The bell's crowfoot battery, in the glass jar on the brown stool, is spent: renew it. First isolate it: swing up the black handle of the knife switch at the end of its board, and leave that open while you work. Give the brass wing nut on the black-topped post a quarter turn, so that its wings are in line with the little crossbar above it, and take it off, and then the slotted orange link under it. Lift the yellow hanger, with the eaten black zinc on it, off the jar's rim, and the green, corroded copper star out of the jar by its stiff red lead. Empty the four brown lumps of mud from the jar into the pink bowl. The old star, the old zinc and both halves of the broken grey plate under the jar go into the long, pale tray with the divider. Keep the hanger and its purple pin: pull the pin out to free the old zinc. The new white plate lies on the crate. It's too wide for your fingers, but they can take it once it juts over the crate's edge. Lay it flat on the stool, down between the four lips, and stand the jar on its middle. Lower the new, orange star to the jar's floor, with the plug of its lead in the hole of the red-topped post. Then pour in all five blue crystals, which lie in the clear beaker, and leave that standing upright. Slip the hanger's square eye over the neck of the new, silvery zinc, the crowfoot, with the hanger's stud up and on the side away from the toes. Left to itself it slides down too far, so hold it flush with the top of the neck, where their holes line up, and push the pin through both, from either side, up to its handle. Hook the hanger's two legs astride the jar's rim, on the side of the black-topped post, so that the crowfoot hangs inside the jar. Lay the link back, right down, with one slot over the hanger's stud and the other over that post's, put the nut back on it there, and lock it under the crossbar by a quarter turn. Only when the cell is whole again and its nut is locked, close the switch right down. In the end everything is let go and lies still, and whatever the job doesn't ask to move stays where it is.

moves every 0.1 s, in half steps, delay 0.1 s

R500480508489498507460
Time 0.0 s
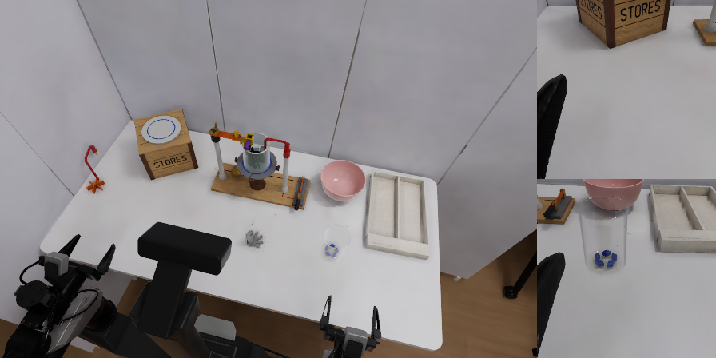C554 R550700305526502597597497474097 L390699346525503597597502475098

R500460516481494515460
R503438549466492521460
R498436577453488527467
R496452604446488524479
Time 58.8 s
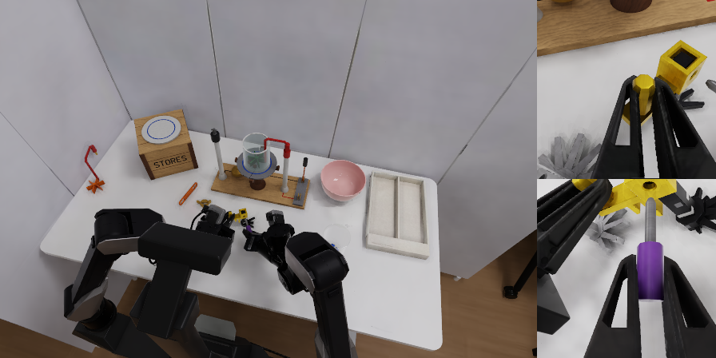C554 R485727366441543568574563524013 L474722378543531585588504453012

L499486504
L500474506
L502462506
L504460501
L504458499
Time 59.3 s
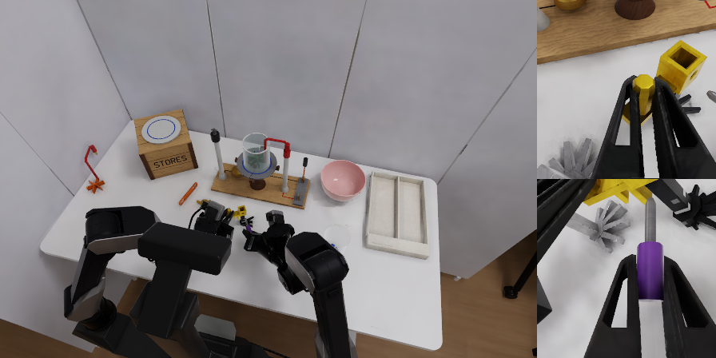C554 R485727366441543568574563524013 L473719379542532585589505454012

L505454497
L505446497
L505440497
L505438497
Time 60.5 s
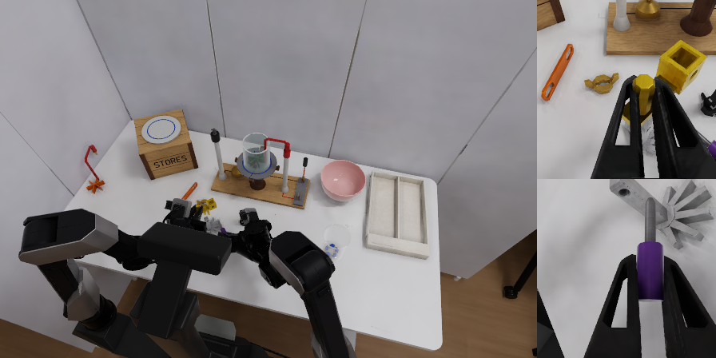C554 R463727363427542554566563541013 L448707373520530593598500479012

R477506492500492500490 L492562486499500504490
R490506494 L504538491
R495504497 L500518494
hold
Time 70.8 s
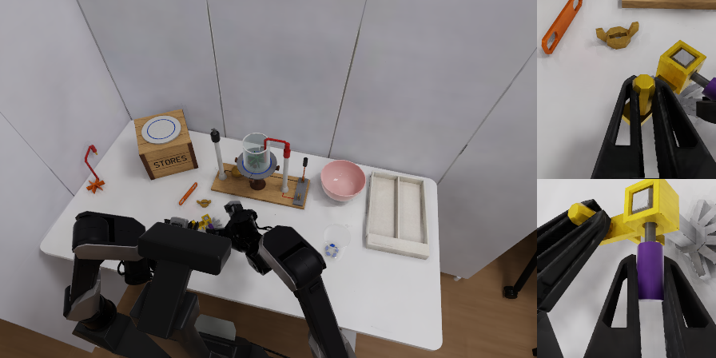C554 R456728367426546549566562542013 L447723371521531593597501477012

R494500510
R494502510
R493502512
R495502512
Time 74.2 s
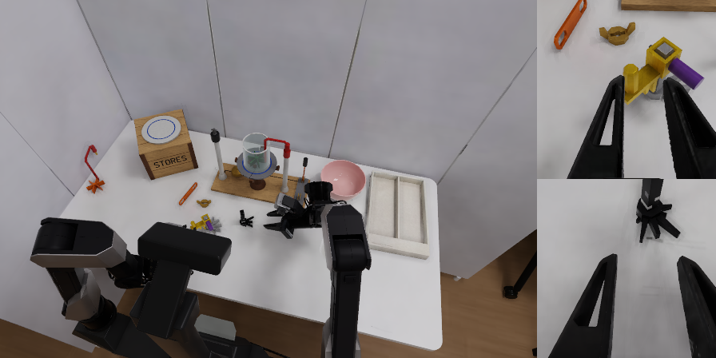C554 R500726373417550523526500596035 L445716363521531593597501477028

hold
R488506503
R477516506500504500500
R469522508
R466526505498504499500
R467526509
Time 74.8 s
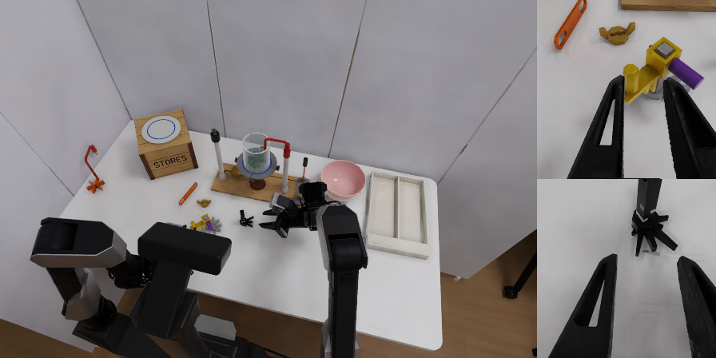C554 R496727375417550526529499596035 L445716363521531593597501477028

R467524507498502501500
R480518503
R491514498
R500508500499500498465
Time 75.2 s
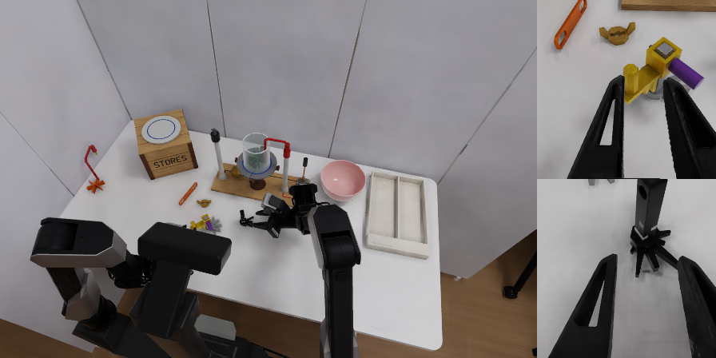C554 R491730376417550527531500595035 L445716363521531593597501477028

R500506500499502498465
R500506500499500498479
R499504498
hold
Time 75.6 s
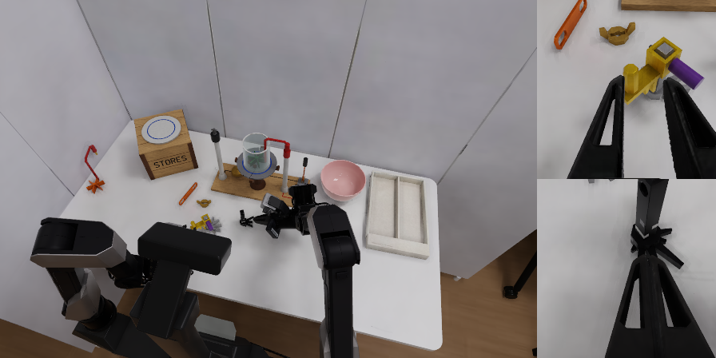C554 R491730376418550527531500595000 L445716363521531593597501477028

hold
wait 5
R500492492499514496536 L484488508498502501500
R497486480497528490536 L469474516
R489470459498544484525 L449446526498504499500
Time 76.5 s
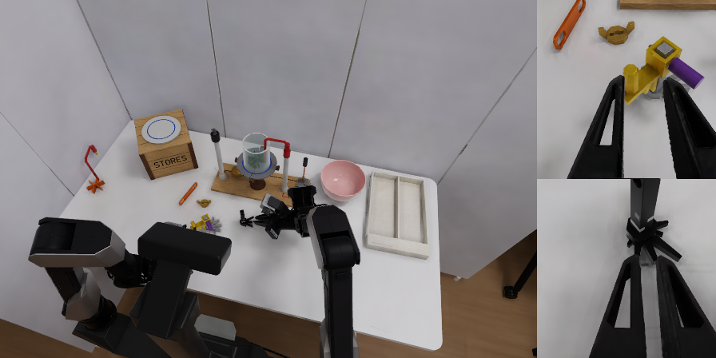C554 R492732376422554532539501592019 L444715364522532592597502476028

R483456451499556480507 L440428530495508497500
R471452460505560488500 L431416535497506495500
R460456475512560497500 L429414535497506495500
R455478493516558506500 L431416535497504495500
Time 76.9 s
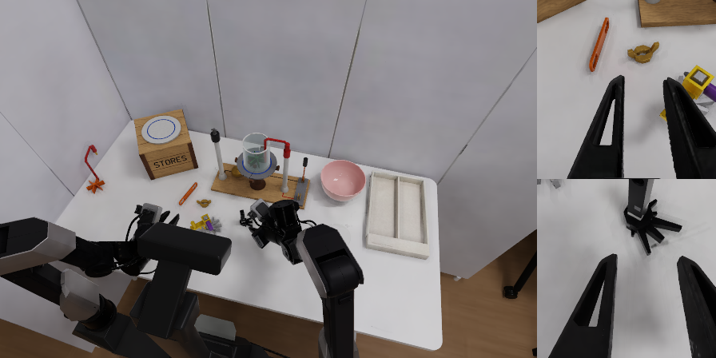C554 R491727371451562561576496565035 L433703369528537589595503469028

R448496505517556510500 L427412536499502496500
R454510508511544510500 L427414536497504497500
R458516505506530507500 L425414536497504497500
R474508505505514505500 L423414539499502498500
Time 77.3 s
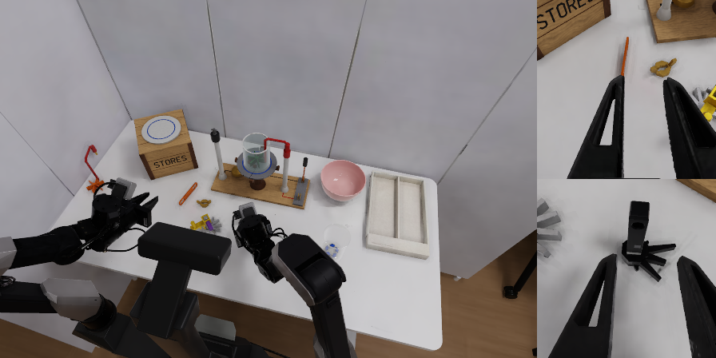C554 R485725373476553582595497530035 L422689375535541584592501461028

R484504500 L423414539499500498500
R498504499 L436432531500498500500
L449450526500496500500
L473476515
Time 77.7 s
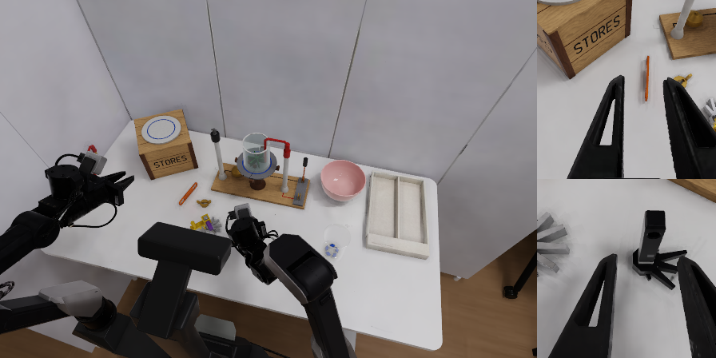C554 R482726374478551583596497527035 L410675380539542582590499457028

L486490510
hold
hold
hold
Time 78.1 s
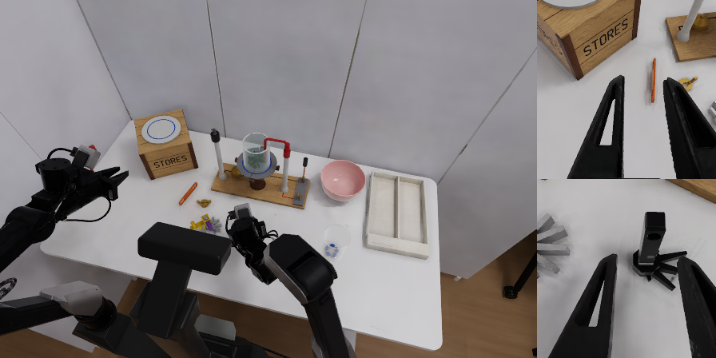C554 R482725374478550584596498526035 L407673382538542582591499459028

R501508512499504498500
R502514524501508498500
R500520531501510498500
R498524532501510498500
R500524533501510496500
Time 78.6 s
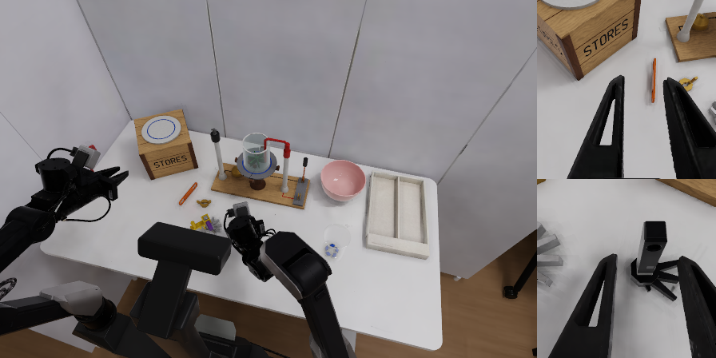C554 R482728378483550585597496522035 L407673382538542582591499458028

R502524532501510496500
R503516520501506498500
R504510507
R503502505500502500465
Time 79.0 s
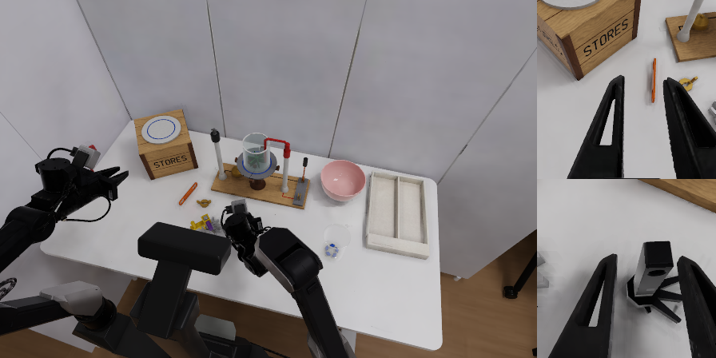C554 R481731382487550586598495519035 L407673382538542582591499458028

R503498505500502500465
R505498503500502500479
R505498503500502500488
R505498503500502500488
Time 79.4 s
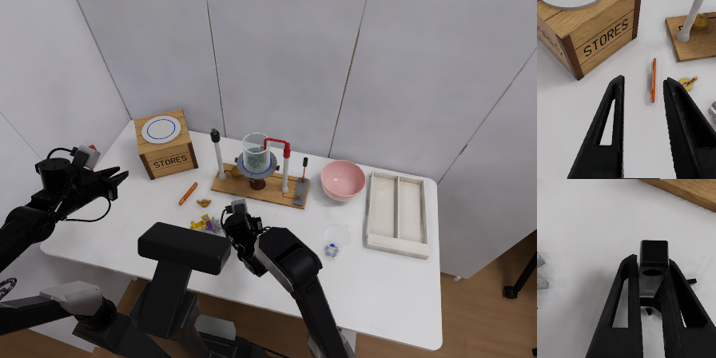C554 R481731382487550586598495518012 L407673382538542582591499458028

R502498501500502500488
R502498501
hold
hold
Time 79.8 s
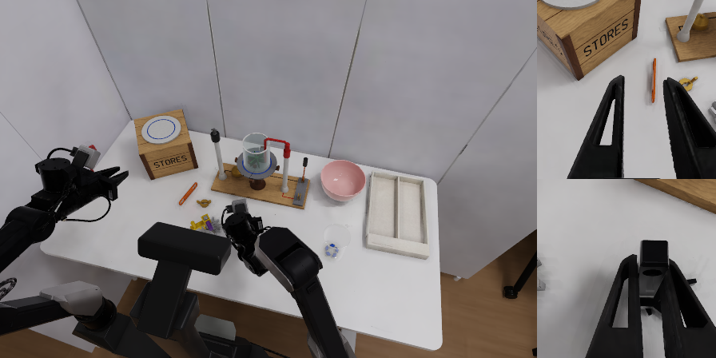C554 R482731382488550586598495517012 L407673382538542582591499458028

hold
R498474499
R498448499
R522420505505504503490
R545404513507510504490
R579408518505516505490
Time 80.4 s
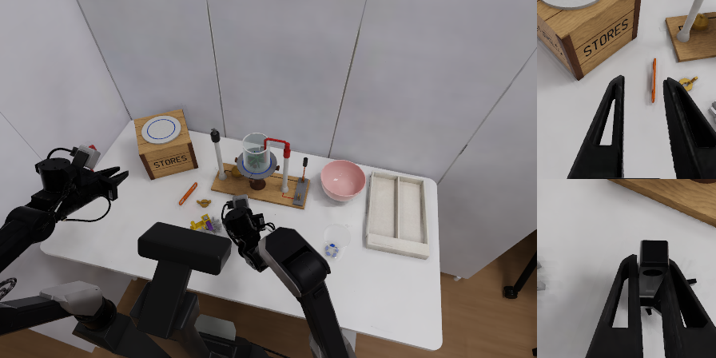C554 R486723382491552585599493515012 L407673382538542582591499458028

R599412522506520507490
R611418521506522507490
R611418521505524505490
R611420521505524505490
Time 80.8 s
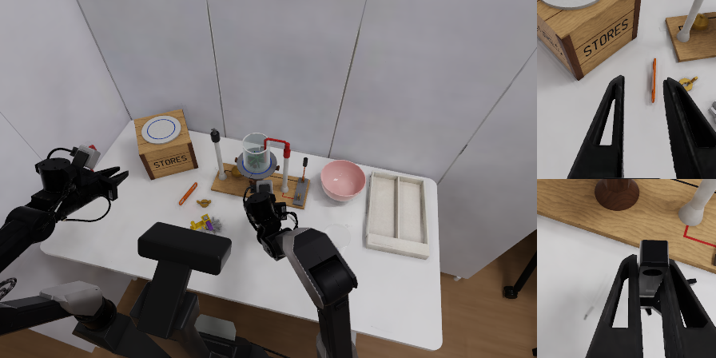C554 R503712385501552585600494503012 L407673382538542582591499458028

R609420521507522504490
R611422521507522504490
R613426520505524505490
R617440521505524503490
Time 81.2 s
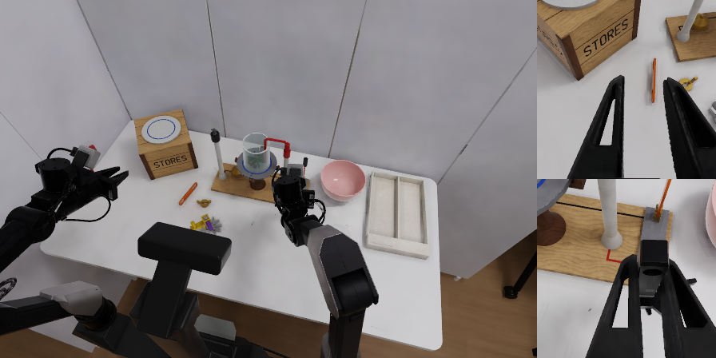C554 R527699389515552584599496485012 L407673382538542582591499458028

R622452524505522503490
R624476525502522501490
R627488527502522501490
R625514527502520501490
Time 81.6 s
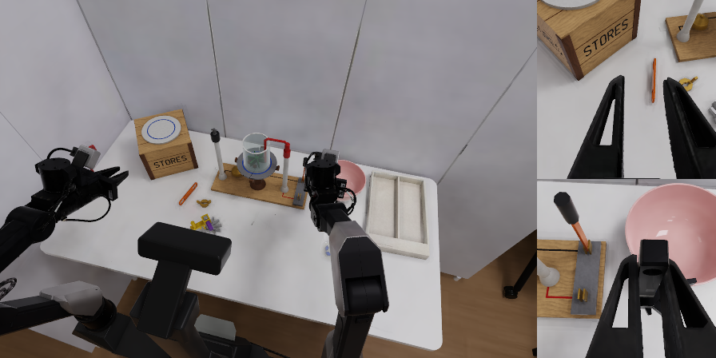C554 R547692393524551583596498473012 L407673382538542582591499458028

R624532530501520502490
R622544530498520501490
R620548531500520500490
R620550531501518502490
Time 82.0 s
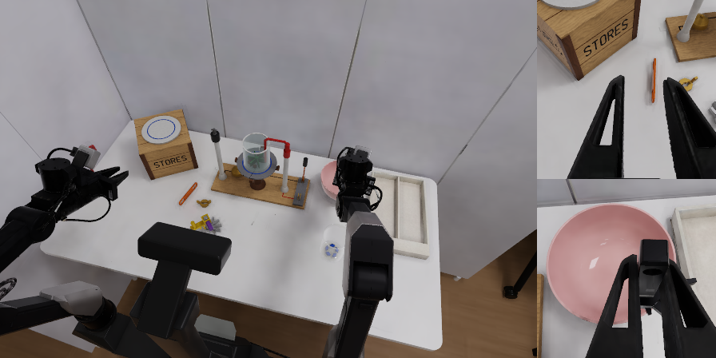C554 R572698399536550579591499459012 L407673382538542582591499458028

R619552529500518500490
R619552529500518500490
R617554529499516502490
R618554531499516502490
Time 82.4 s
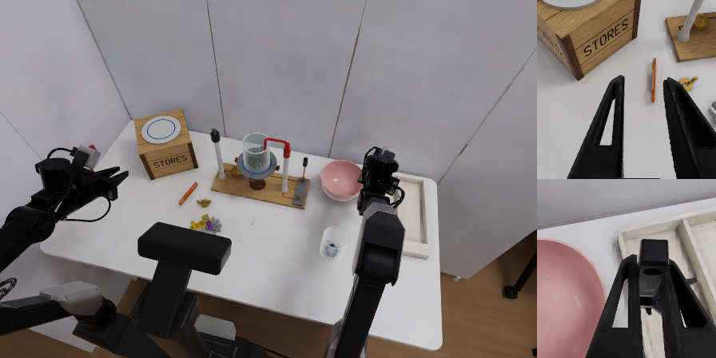C554 R591705404544550575587500450012 L407673382538542582591499458028

R619556529498518501490
R617558529498518501490
R617560527499516502490
R595554523501514502490
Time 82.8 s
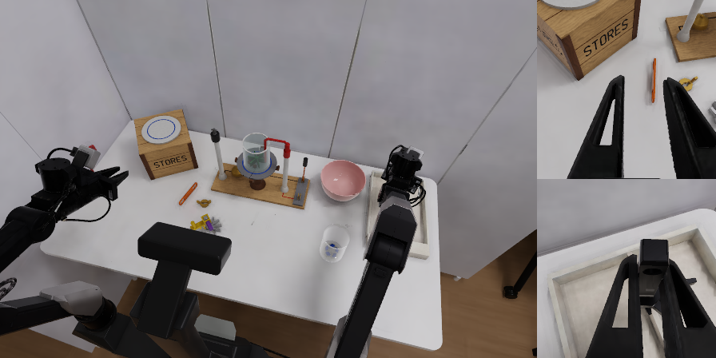C554 R616713410553550569579500439012 L407673382538542582591499458028

R573548518498510501490
R536532511
R510514508
R501502504
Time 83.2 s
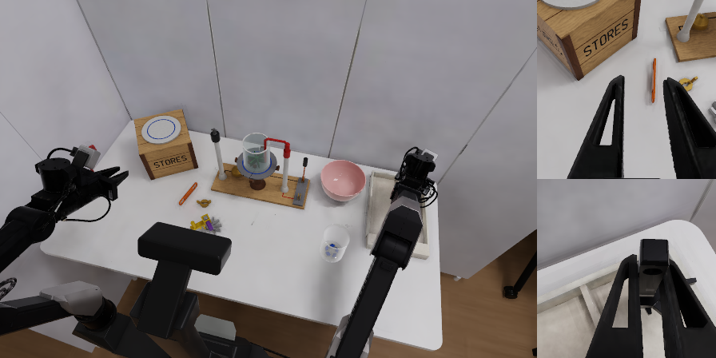C554 R625719412556551566576500435012 L407673382538542582591499458028

R499496504
R499494504
R499494504
R499496502
hold
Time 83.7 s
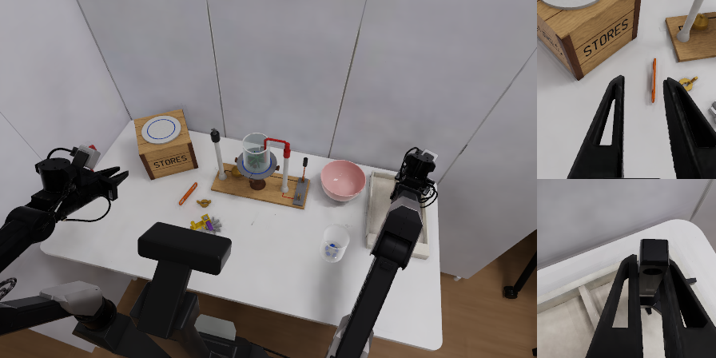C554 R626719412556550566576500435012 L407673382538542582591499458028

hold
hold
hold
R498514501
R500528500
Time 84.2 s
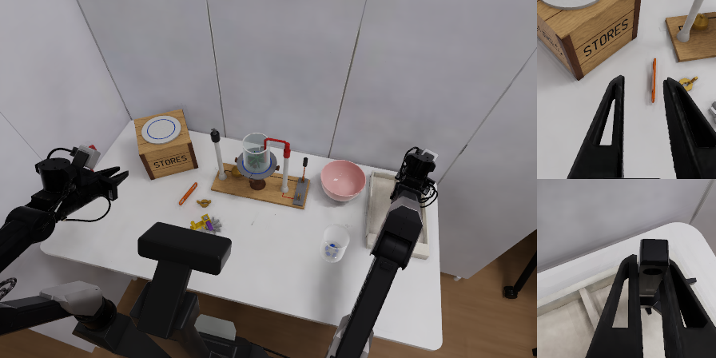C554 R626719412556550566576500435012 L407673382538542582591499458028

R499542498
R499550498
R499548498
R500542500
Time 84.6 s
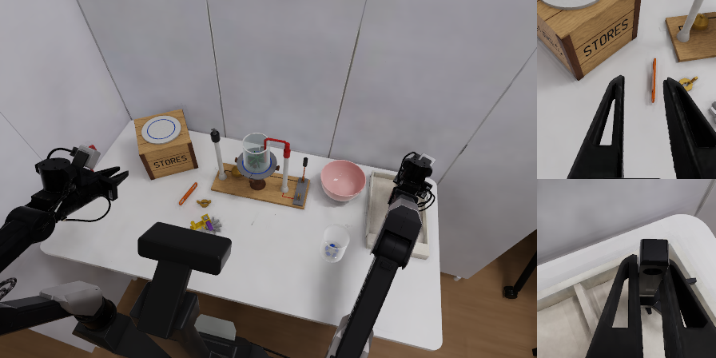C554 R626726412556549567576500435012 L407673382538542582591499458028

R500528500
R500514500
R500506500
R500502500
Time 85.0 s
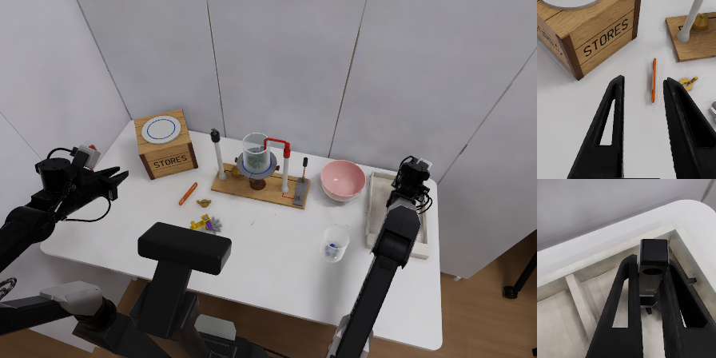C554 R626729412556550566576500435012 L407673382538542582591499458028

hold
R494512502
R486520504
R488516503499498502518
R492510502499498502518
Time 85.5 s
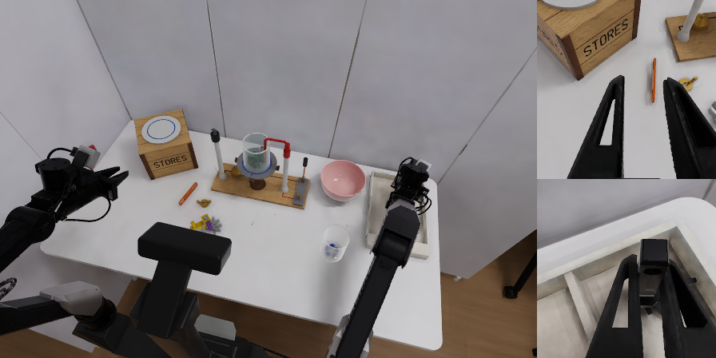C554 R626730412556550567576500436013 L407673382538542582591499458028

R494504502500500500514
R496504501
R494506502
R496506501
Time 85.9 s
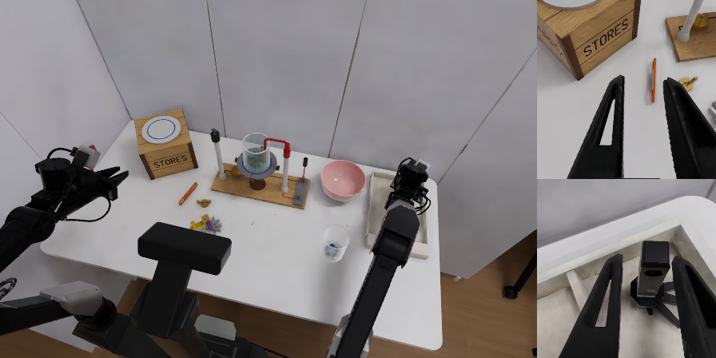C554 R625730413556549567577500436028 L407673382538542582591499458028

R496504501
R486490485
R473474470
R467442461
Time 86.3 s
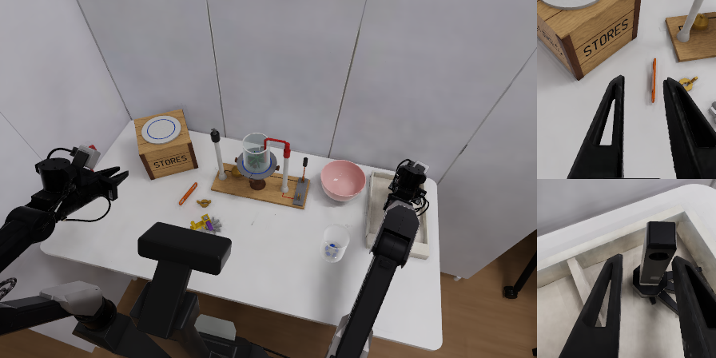C554 R623732410555551566577500436028 L407673382538542582591499458028

R467414461
R454394467509498496500
R441388472509496496500
R415406483511490495500
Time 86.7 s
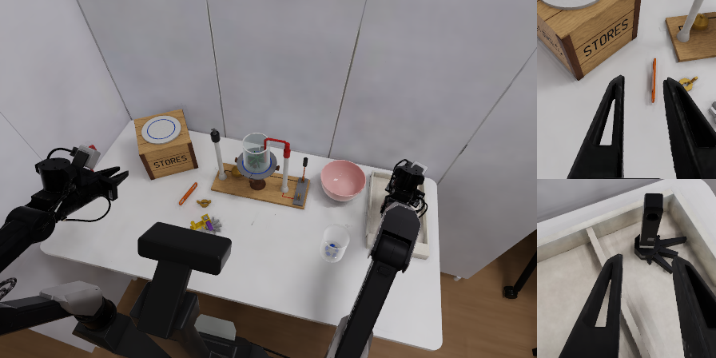C554 R614719402555551567577500437028 L407673382538542582591499458028

R396426488515486494500
R383444489513484495500
R381450488511484495500
R382446490515484494500
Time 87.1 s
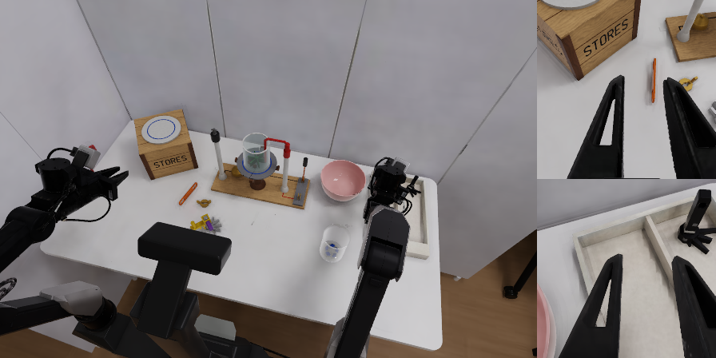C554 R597711400550545574582501443028 L407673382538542582591499458028

R381444488515484494500
R381450488513484495500
R381450488513484495500
R381450488513484495500
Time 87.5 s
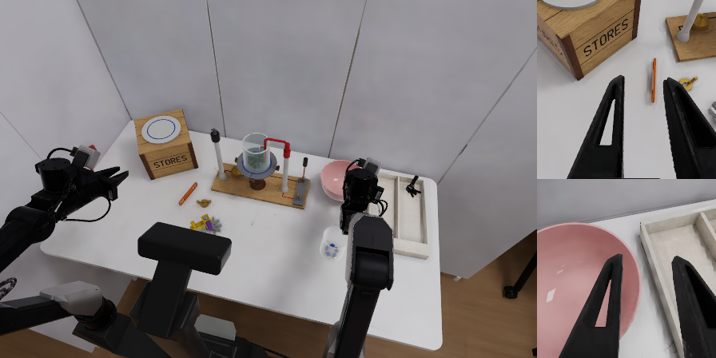C554 R575703398545538581587502451028 L407673382538542582591499458028

R379452488513484495500
R379452488513484495500
R379456486512482497500
R379456486512482497500
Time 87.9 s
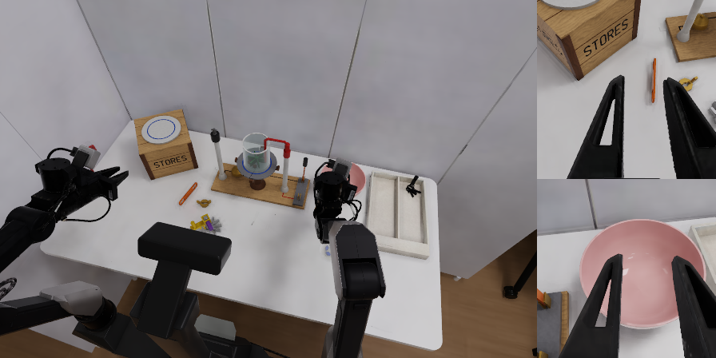C554 R554696396539530587591501459028 L407673382538542582591499458028

R380456486513484495500
R378458491513482495500
R377462495511482495500
R385466518510484497500
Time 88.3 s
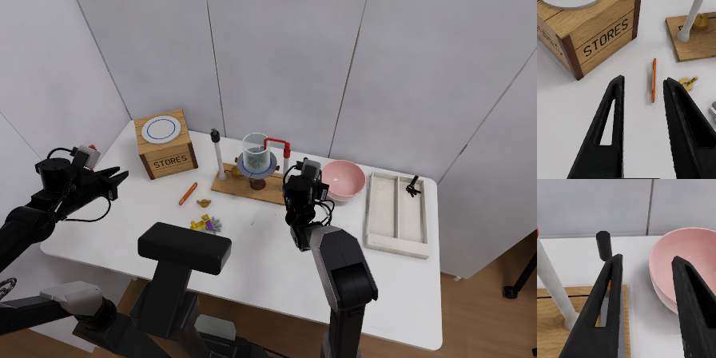C554 R529688394530521593595500469028 L407673382538542582591499458028

R393468541510486497500
R434490555503492497500
R466506559
R491512537
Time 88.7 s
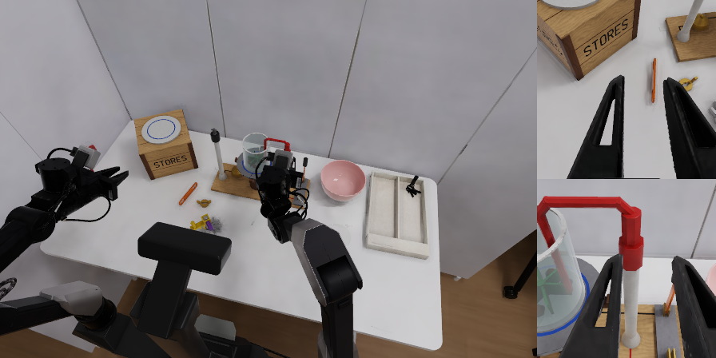C554 R515682401524516596597501475028 L407673382538542582591499458028

R500510516
R505504505
R505500503
R505498503
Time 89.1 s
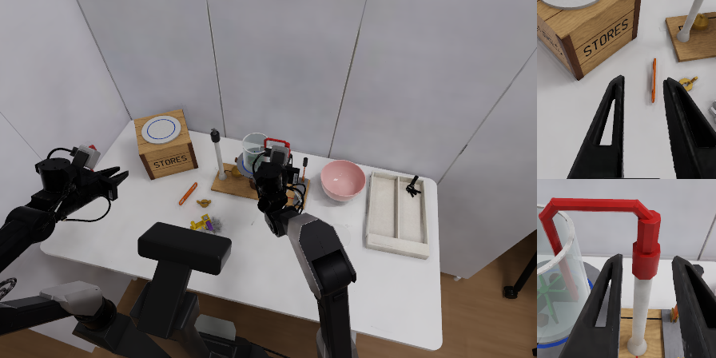C554 R514684404524517595597500475028 L407673382538542582591499458028

R505498503
R505498503
hold
hold
hold
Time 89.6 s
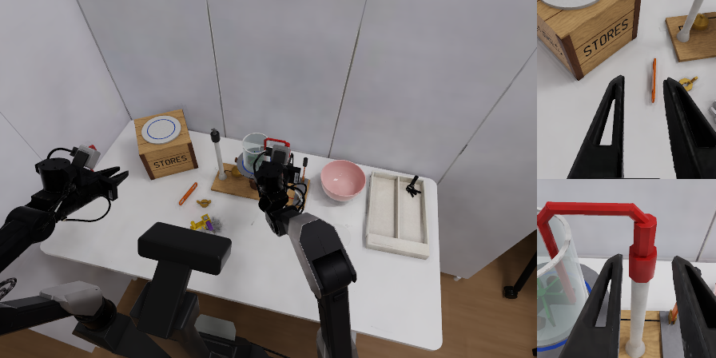C554 R515684404524517595597500475028 L407673382538542582591499458028

hold
R503502512
R506504523
R510508530499502498500
R510512530
R508512531
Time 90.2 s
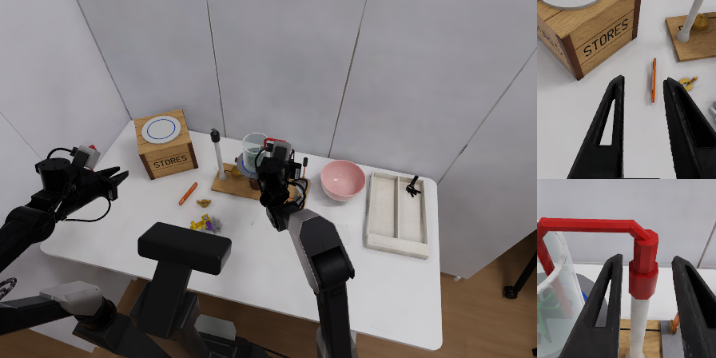C554 R516684409525516596597500475028 L407673382538542582591499458028

R508512531498502501500
R507508519
R504506507
R501504502500502500471
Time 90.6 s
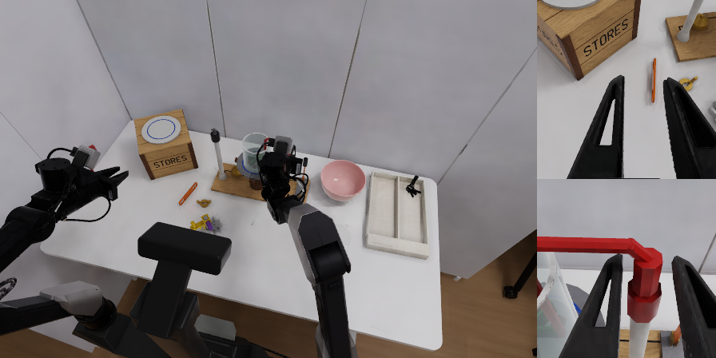C554 R517685413525517595597500474028 L407673382538542582591499458028

R500500500500500500471
R498500501500500500485
R500500500500502500487
R500500500500500500487
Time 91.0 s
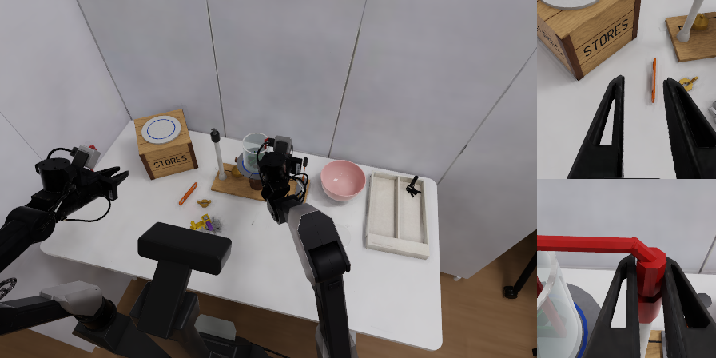C554 R517685413525517595597500474014 L407673382538542582591499458028

R500500500500500500487
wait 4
R498490499
R497478497
R497472497
R499464498
R499456498
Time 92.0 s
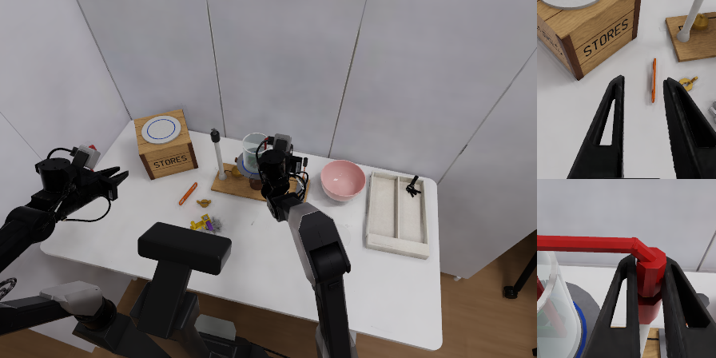C554 R517684413525520595597498474014 L407673382538542582591499458028

R499448498507500502490
R501444498507500502490
R501442498
R499434498
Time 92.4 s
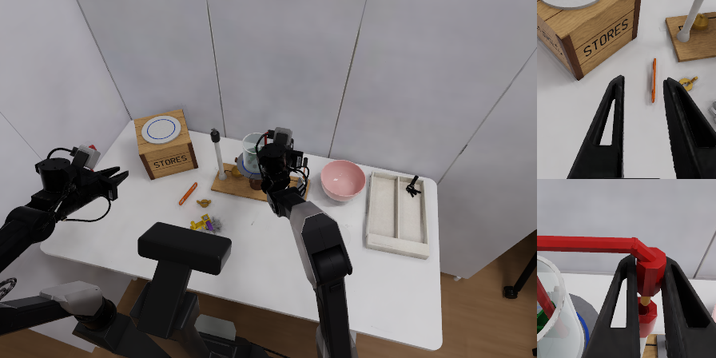C554 R517677413526519595597498474014 L407673382538542582591499458028

R499428496
R499426496
R498428499
R498430499
